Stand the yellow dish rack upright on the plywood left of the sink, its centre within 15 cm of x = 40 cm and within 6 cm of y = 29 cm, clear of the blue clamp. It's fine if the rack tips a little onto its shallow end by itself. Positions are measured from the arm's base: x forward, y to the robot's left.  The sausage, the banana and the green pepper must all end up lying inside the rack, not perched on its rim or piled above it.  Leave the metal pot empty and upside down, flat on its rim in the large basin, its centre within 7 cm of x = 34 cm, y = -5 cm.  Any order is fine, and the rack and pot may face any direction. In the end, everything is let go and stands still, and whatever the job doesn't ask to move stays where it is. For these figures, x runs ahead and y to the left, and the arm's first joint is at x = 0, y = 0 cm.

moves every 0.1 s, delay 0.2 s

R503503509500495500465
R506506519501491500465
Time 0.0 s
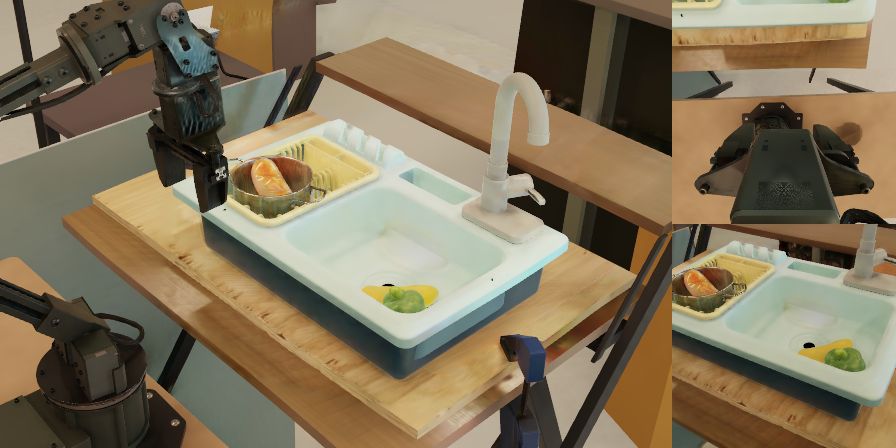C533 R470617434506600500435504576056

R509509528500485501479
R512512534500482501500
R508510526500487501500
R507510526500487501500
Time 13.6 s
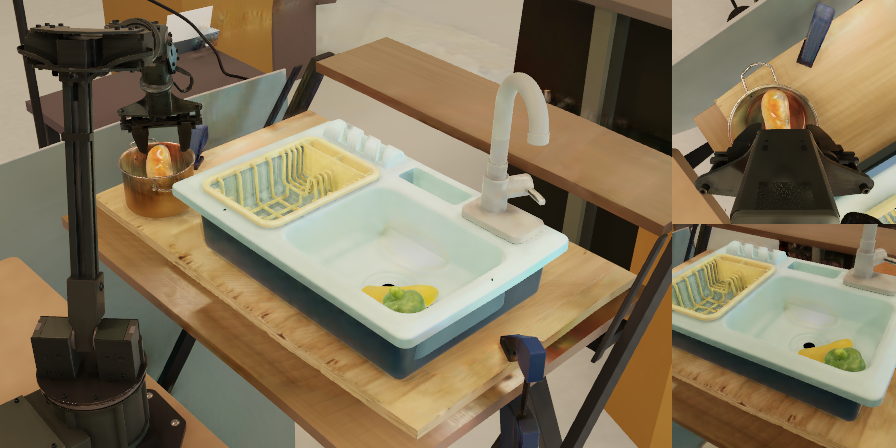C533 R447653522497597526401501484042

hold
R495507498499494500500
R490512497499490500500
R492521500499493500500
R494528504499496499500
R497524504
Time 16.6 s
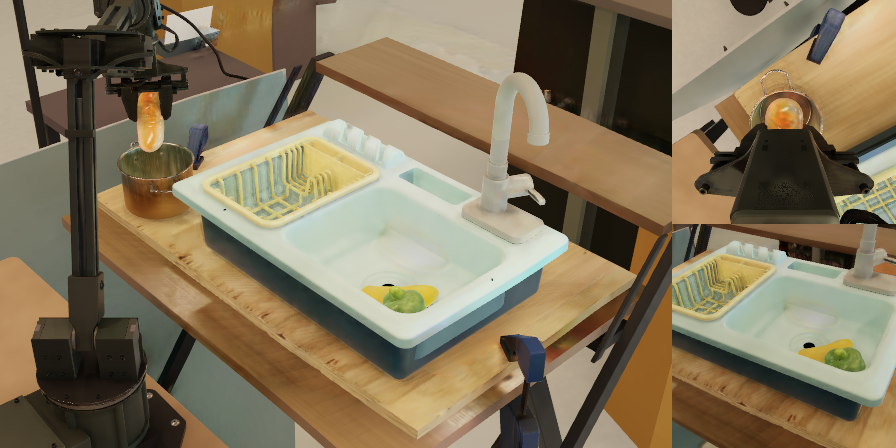C533 R443643525498600507401499483031

hold
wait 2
R507499495498504499490
R515500491497508498490
R525500484495512497490
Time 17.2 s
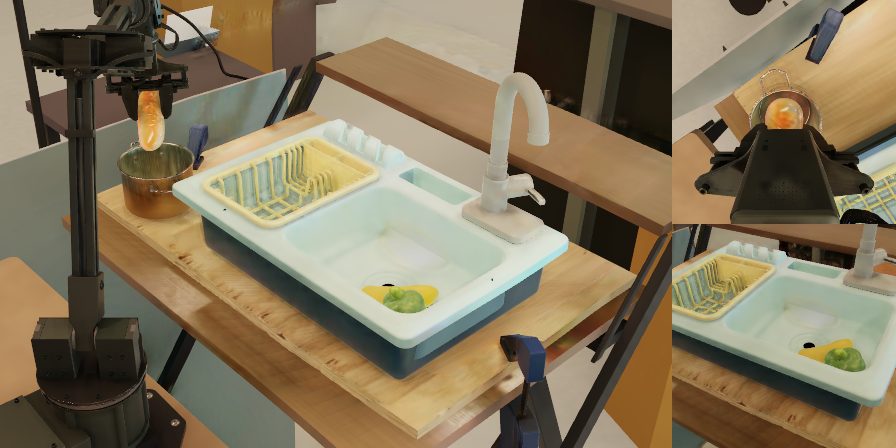C533 R444643524499600507401500484031

R531501480493515496490
R525499485496511498490
R525498485497511498490
R529499481494514497490
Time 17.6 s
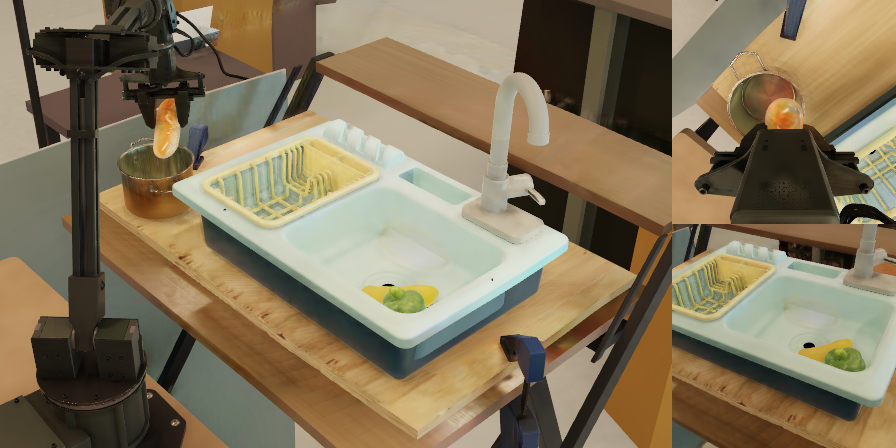C533 R451644520504600500400504499031

R521499485495509498490
R524499485496511497490
R529500480494515496490
R521500485496510498490
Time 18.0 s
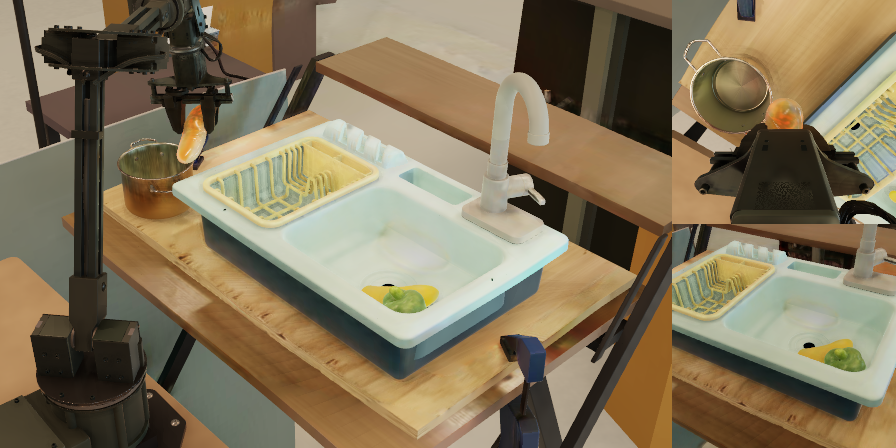C533 R460643515507600493401508513031

R524499484496511498490
R529500480494514497490
R521500485496510498490
R523500483496511498490
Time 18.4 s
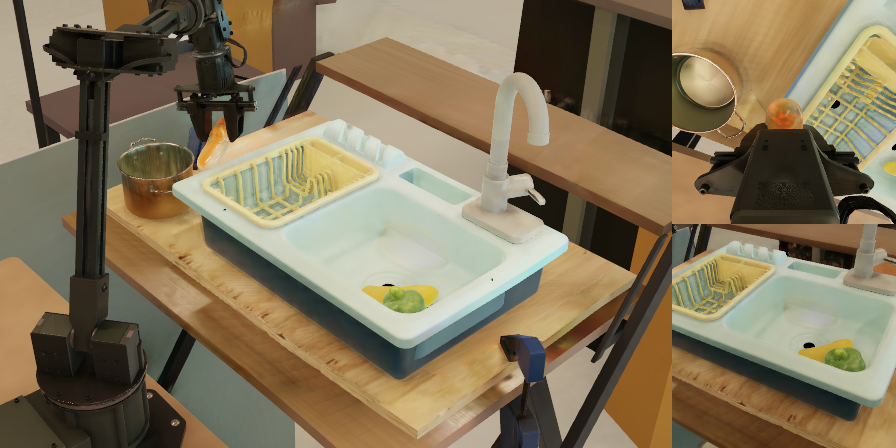C533 R468643509509598485405513528031

R528499479494514497490
R520499485496510498490
R524501484496511498490
R528503480494514497490
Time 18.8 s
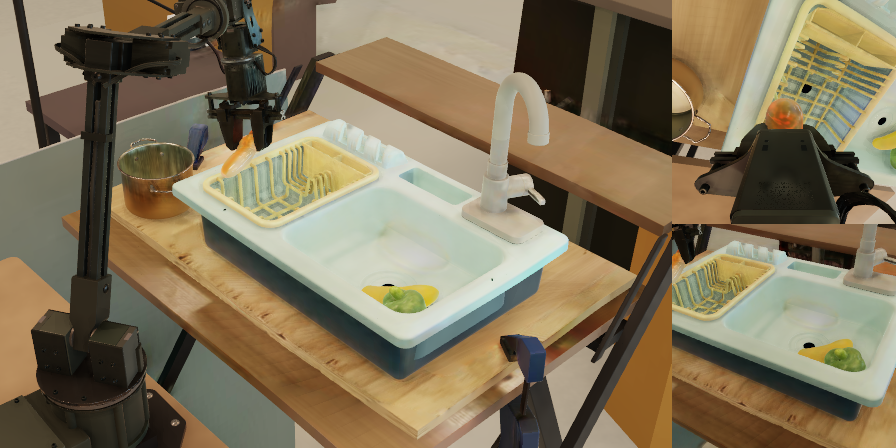C533 R478643503510597478411519542031

R520503485495510498490
R517515486496508499490
R516525487497508499490
R513523489497506499490
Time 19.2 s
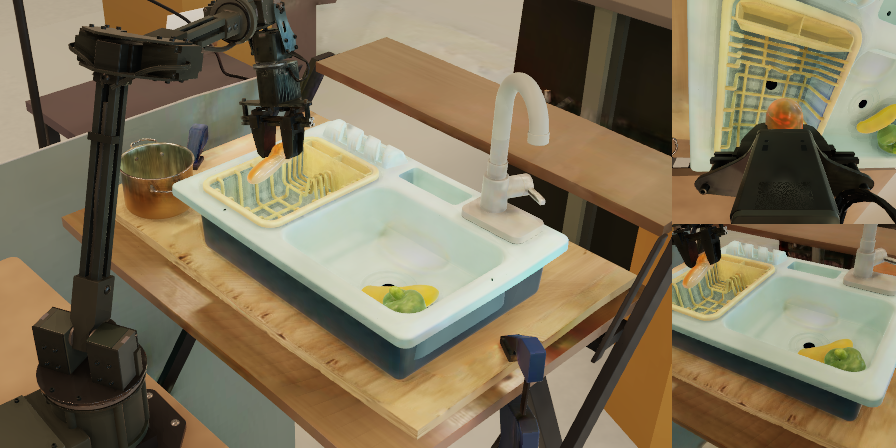C533 R486643497510595471419525554031

R509523493498503500490
R504523496
R502522496
R503518496
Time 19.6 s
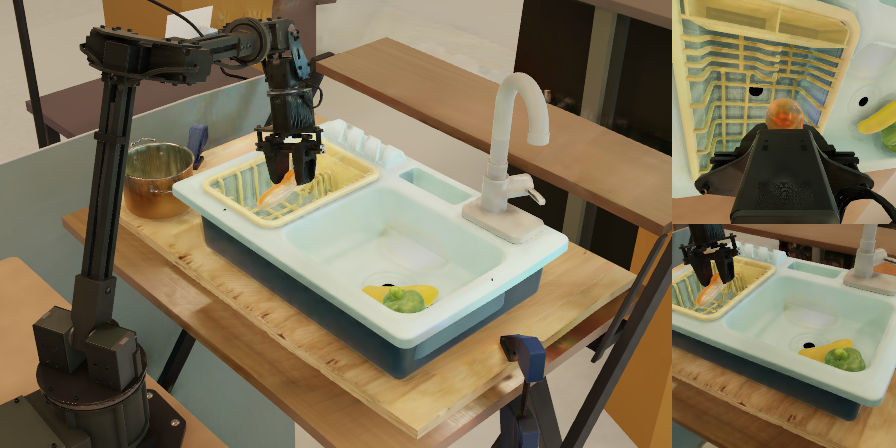C533 R489651494509594467423528557031

R503514497
R503512497
R502512497
R502511498
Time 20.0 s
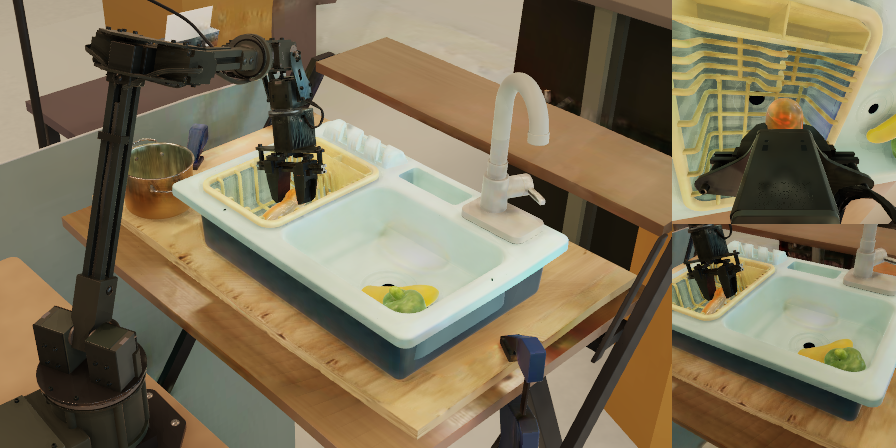C533 R490656494509594467423528557031

R502511498
R501507499500500500514
R499503501500499500507
R500503501501499500505
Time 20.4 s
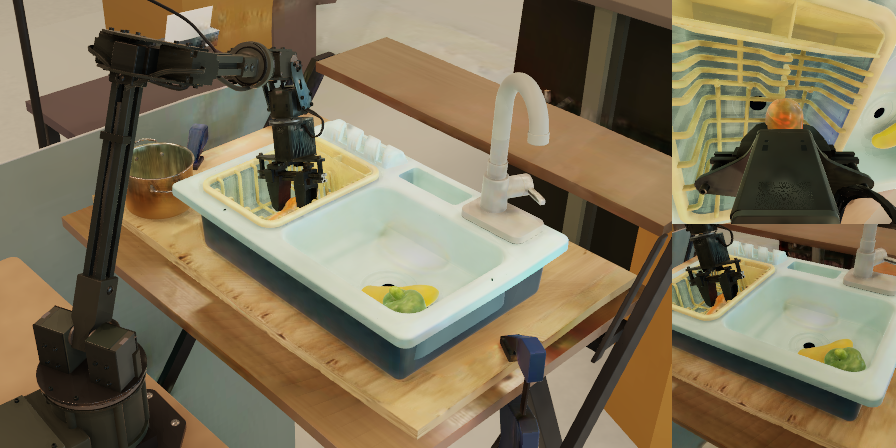C533 R490659493509594467423528557032

R501503500
R501503500
R501502500
R501503500
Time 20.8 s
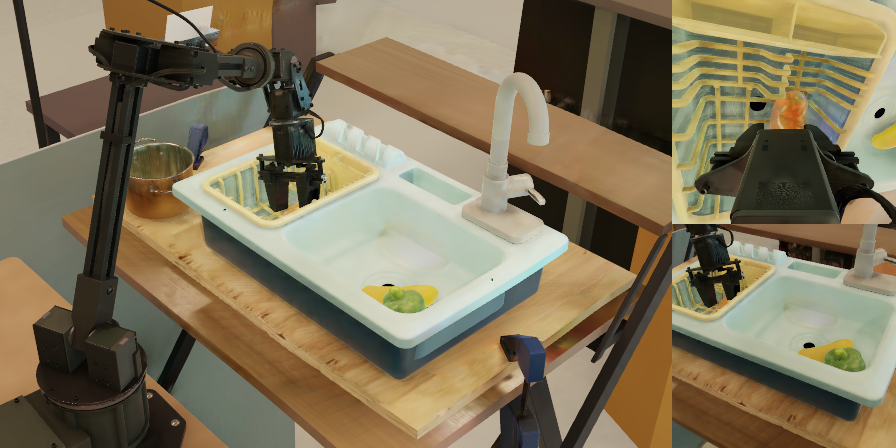C533 R490659493509594467423528557038

R501503500
R500502499
hold
hold
hold
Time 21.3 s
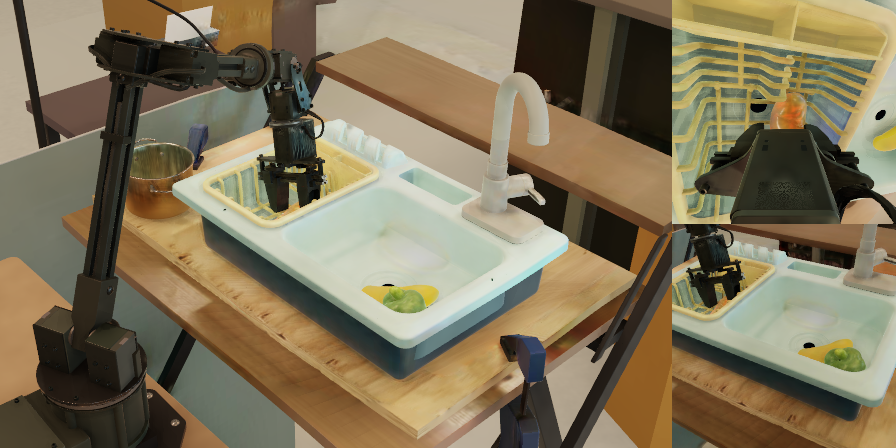C533 R490659494509594467423527557038

hold
R500491501
R500482501
R501462501
R502448501501500499500
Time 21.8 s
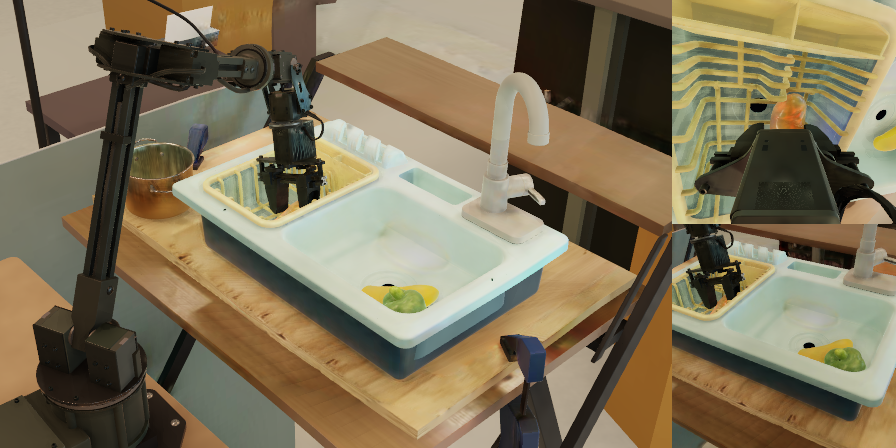C533 R490659493509594467422528557038

R510458491502494501517
R517476478500489504517
R519487474498492503509
R520493470498493504500
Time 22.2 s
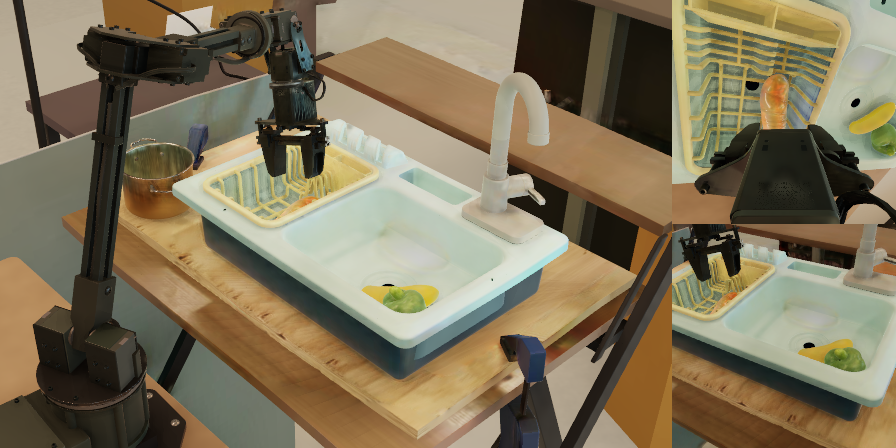C533 R491646492510594468418525551050

R520497469497490505500
R520498471498491504500
R521499470498492504500
R522500469498490504500
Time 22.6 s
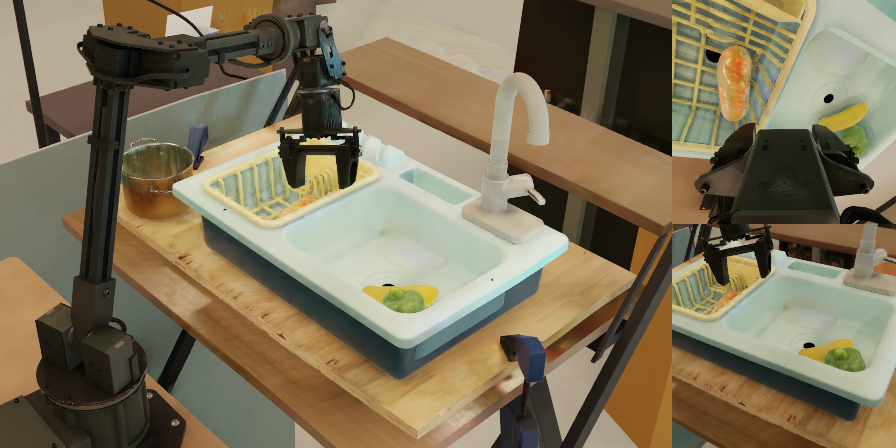C533 R499644481507593465410521537054

R521499471499491504500
R520499471499491504500
R521500469498490504500
R521501470498491504500
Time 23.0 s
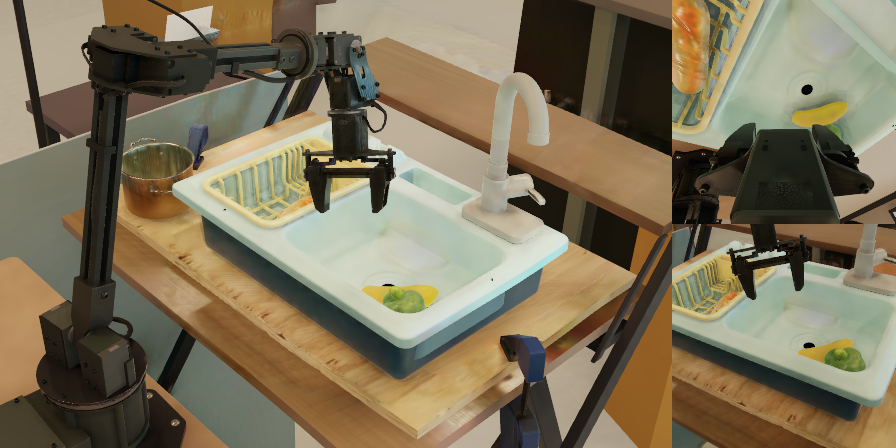C533 R507645470506593464404514522054

R517503474499495502500
R513505479499498501500
R510505483499498501500
R509504486
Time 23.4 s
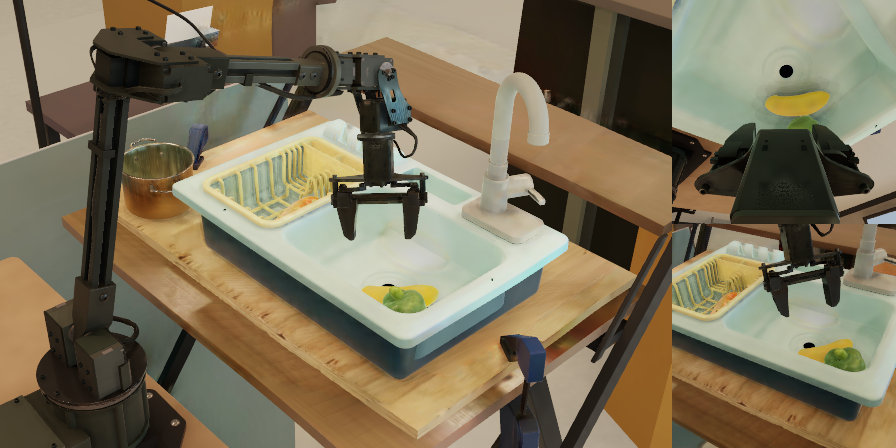C533 R514647460505593463401509511054

R507504488499499501500
R505503490499498501500
R504501494
R503502495
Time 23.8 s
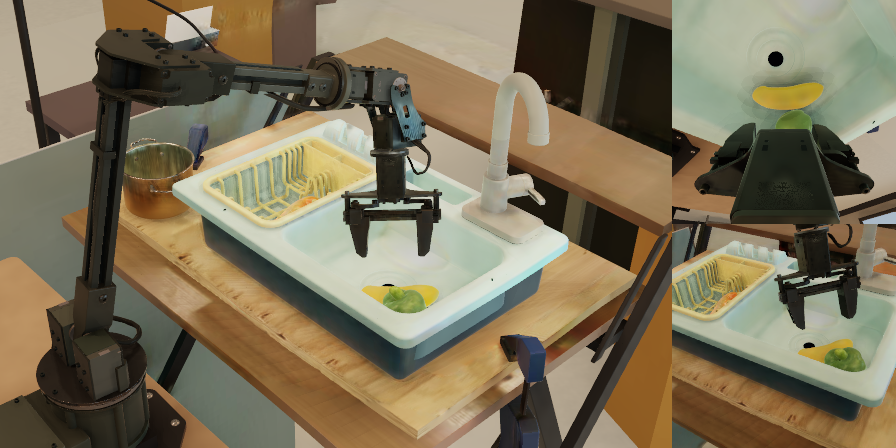C533 R517648455505593463401508508054

R504503495
R504503493
R504503493
R503502494
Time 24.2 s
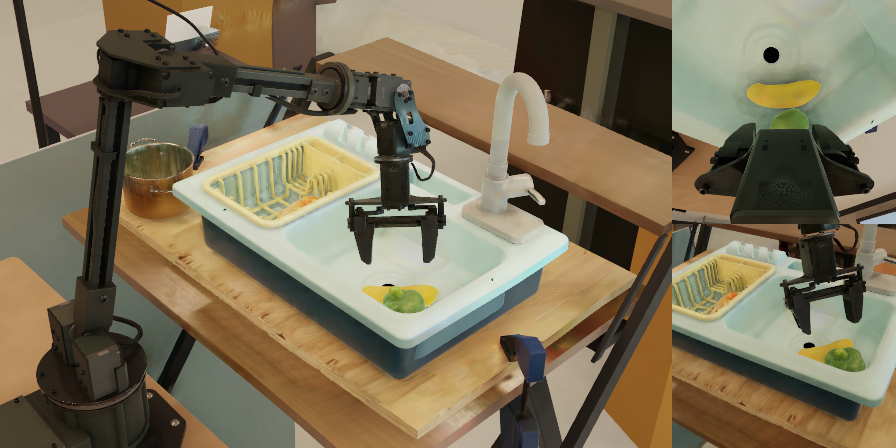C533 R518649454505593463401509508054

R501500497
R501500498
R501500498
hold
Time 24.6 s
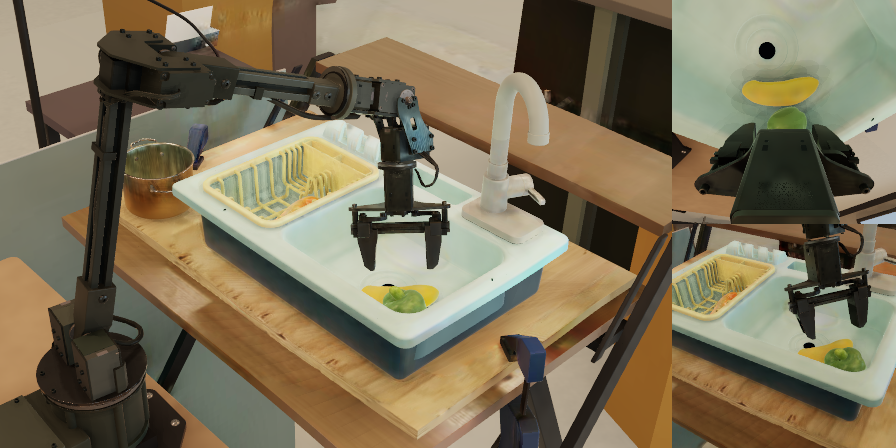C533 R519650452505593463401509508054

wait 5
R500507497
R501514494
R501521491
R501525490
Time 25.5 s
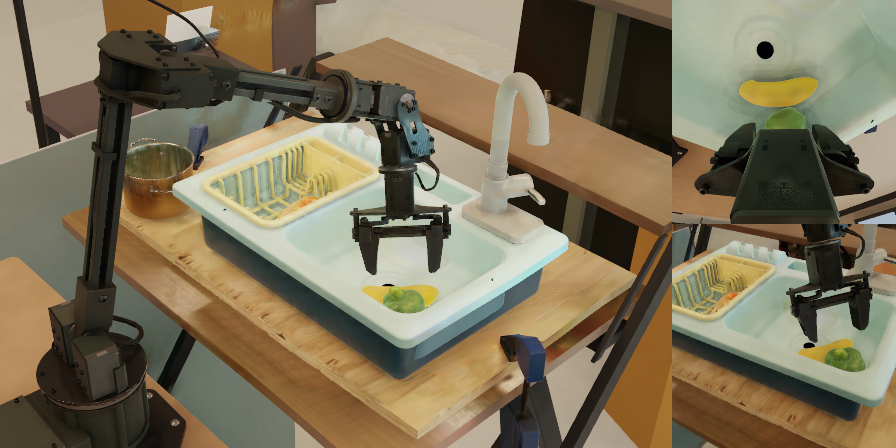C533 R519651451507593463401510507054

R500520492
R500514494
R500508497
R500506498
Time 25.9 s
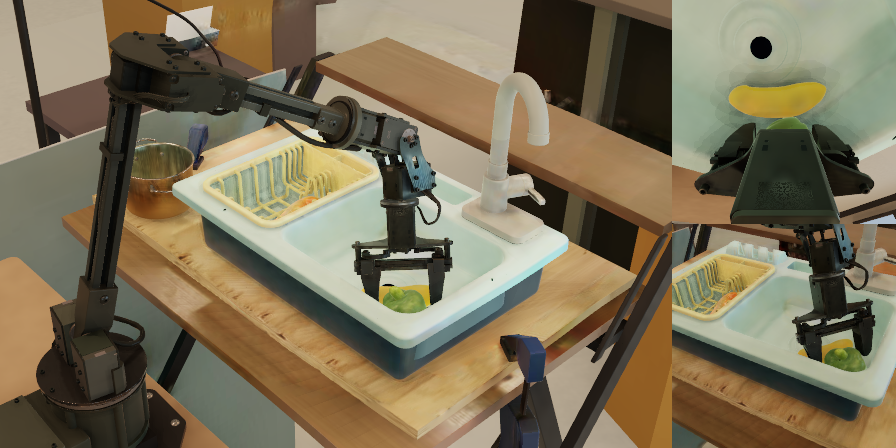C533 R520659448507593463401509506054

R500504499500501501460
R499502499500501501460
R499501500500501500460
R499502500500502500460
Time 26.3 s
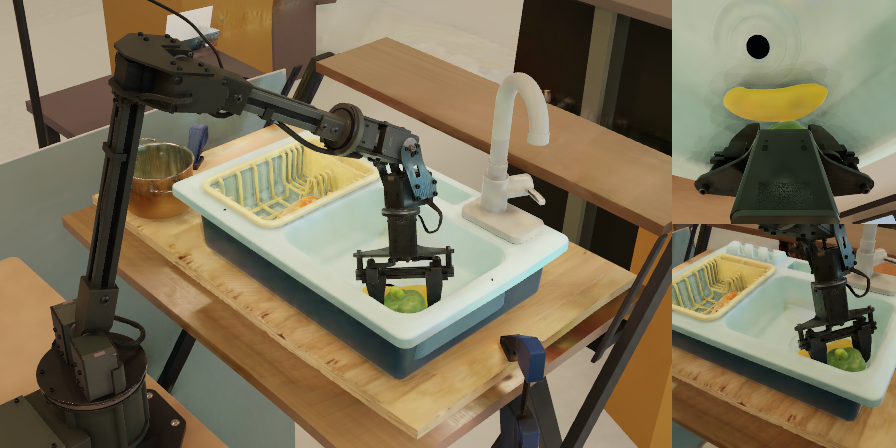C533 R520661448507593463401509505046

R499502500500501501460
R499502500500501501460
R499495502
R499488504
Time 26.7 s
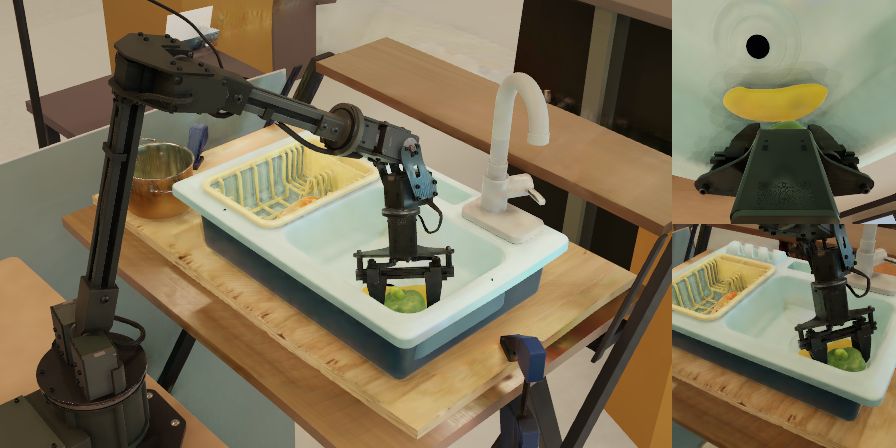C533 R520661448507593463401509505046

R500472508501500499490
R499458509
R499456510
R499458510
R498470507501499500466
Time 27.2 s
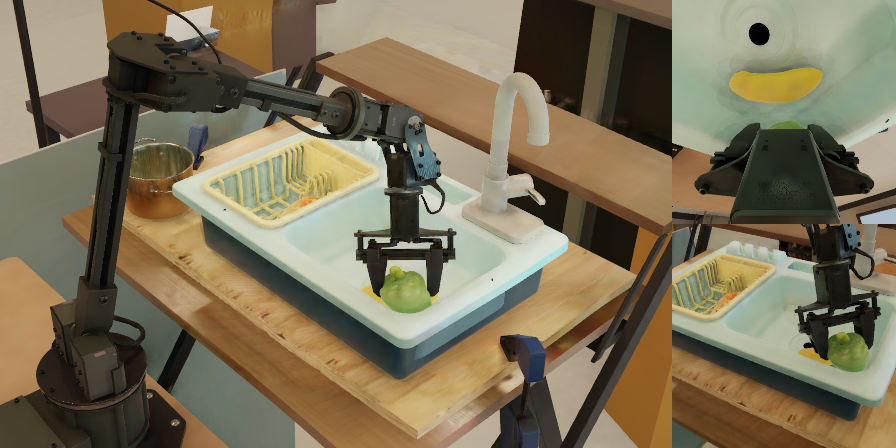C533 R520652448504592460401508508039

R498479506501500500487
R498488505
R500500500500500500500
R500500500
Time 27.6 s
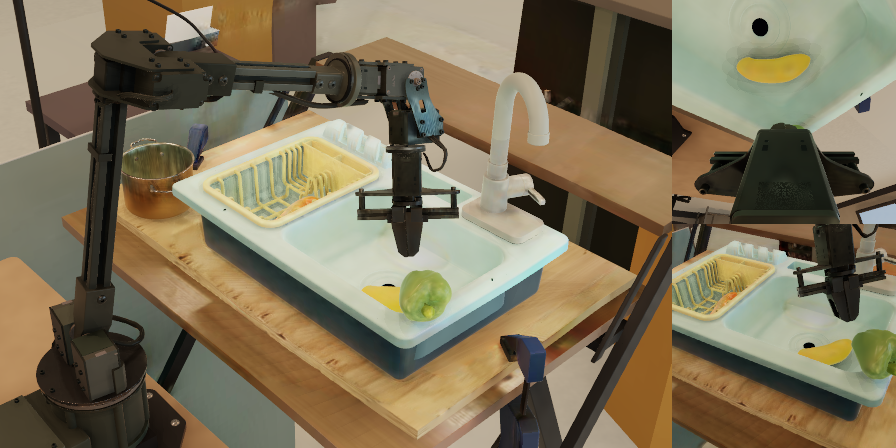C533 R520643449504591460401508508000

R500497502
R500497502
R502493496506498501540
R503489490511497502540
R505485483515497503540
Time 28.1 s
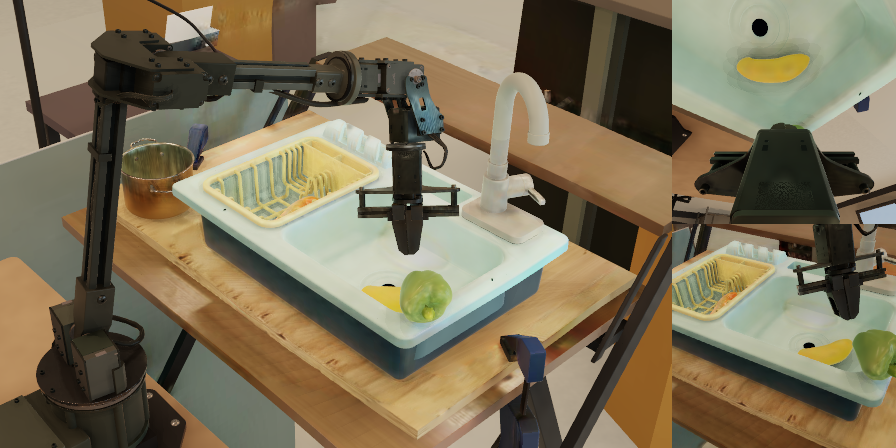C533 R520643449504592460400507507005

R508484480516497503524
R506488486511499501511
R505493488510499501500
R504495490511497502500
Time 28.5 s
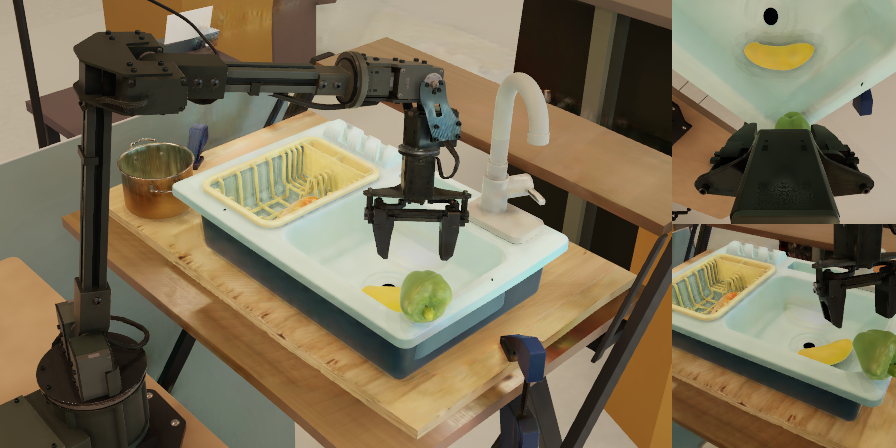C533 R521640443497597476400498503053

R505495489510498502500
R504495491508499501500
R503495495505500500500
R503496496505499500500
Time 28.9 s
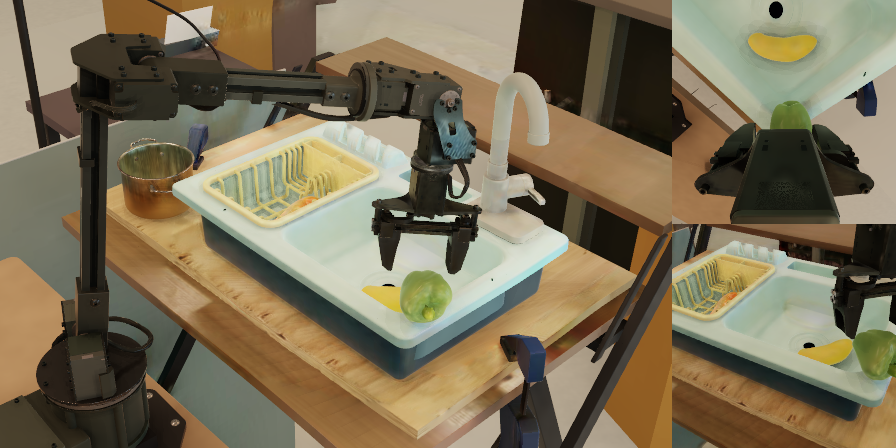C533 R521640439492599488400492498054

R504497497506498500500
R504497495506499501500
R504497495506499501500
R503497497504499500500
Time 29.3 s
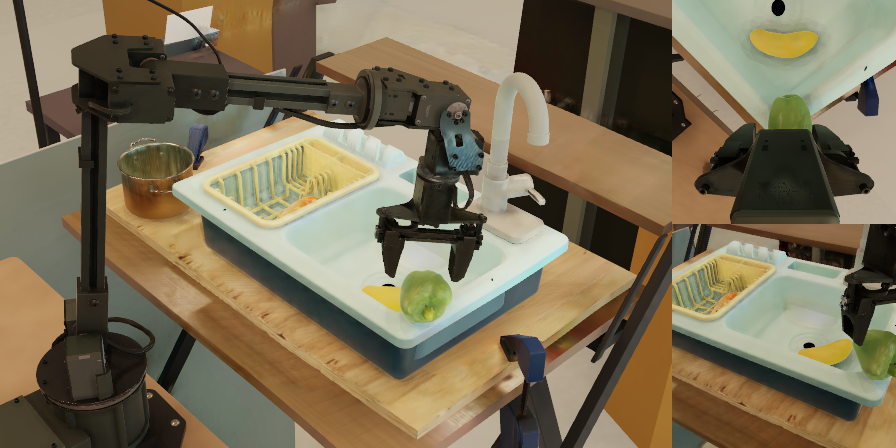C533 R522640436491599494401490496054

R502497500
R501496502
R501496503
R501496503
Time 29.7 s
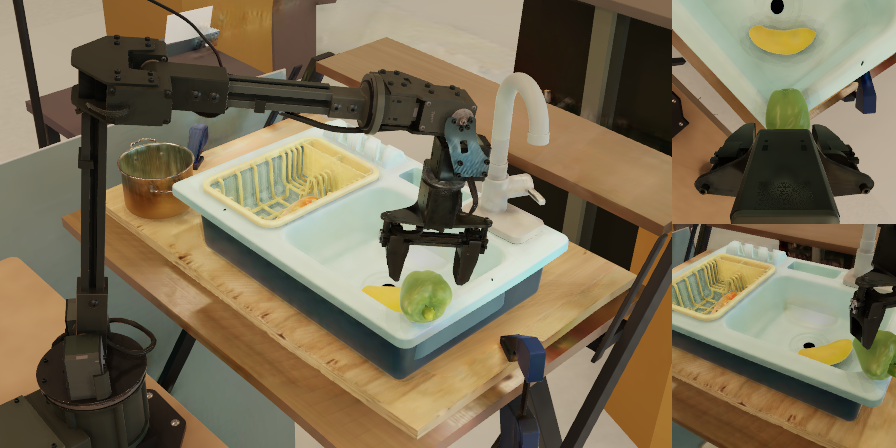C533 R523640435491600497401490496054

R501496502
R500497502
R501498501
R501498501
hold
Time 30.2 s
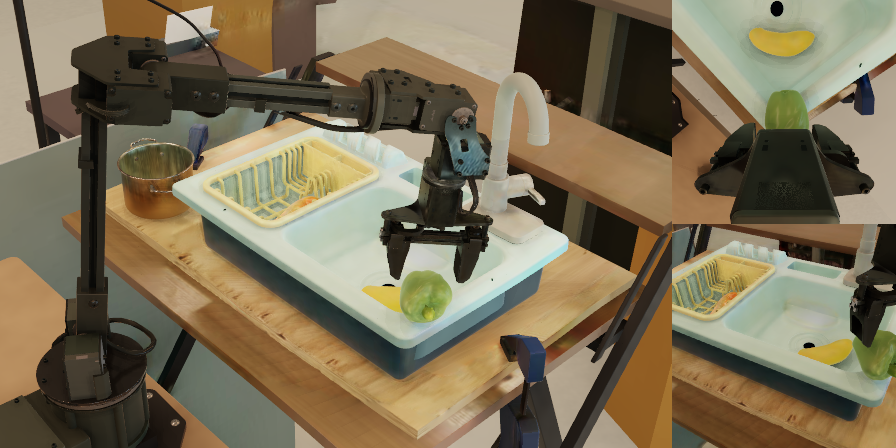C533 R523639435491600498401491495055

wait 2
R499508500
R497516500500500502500
R496522500
R496527500
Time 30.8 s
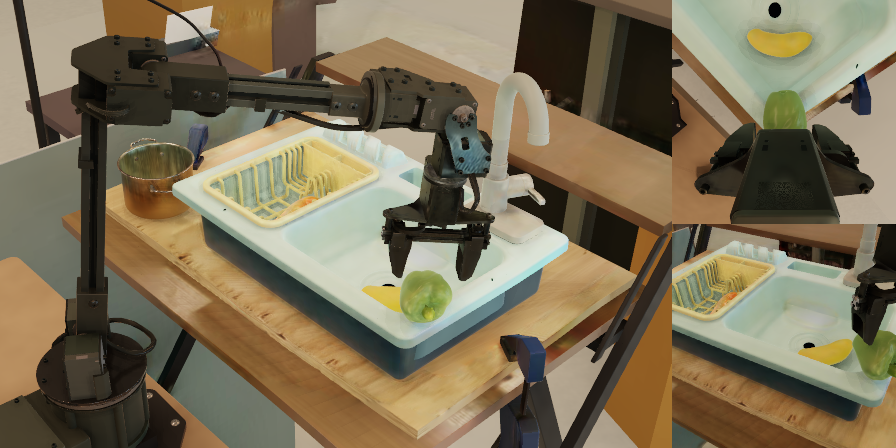C533 R524639435492600499400492495055

R496524500
R496518500
R497512500
R498509500
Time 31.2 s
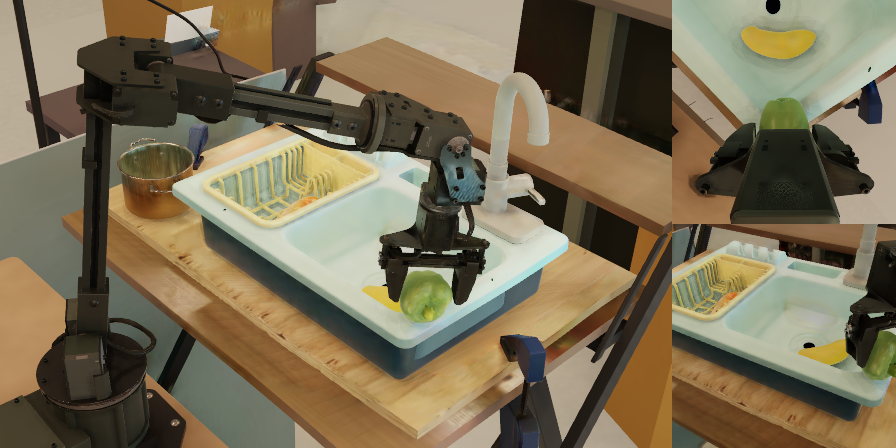C533 R523647435492600499400492495055

R498507500499500501460
R498505501499500501460
R498504500500500501460
R499504499500500501460
